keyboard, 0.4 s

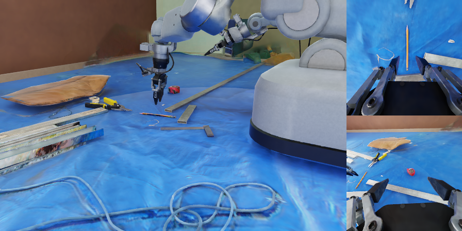R 174 164 1489, -81 55 21, 26 1 97, 101. L -66 325 1151, -9 99 6, 33 -3 94, 44. Camera 397, 0 32 95, 100 0 0

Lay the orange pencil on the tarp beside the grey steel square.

L> d2 f27 w4 k1 l1 x2
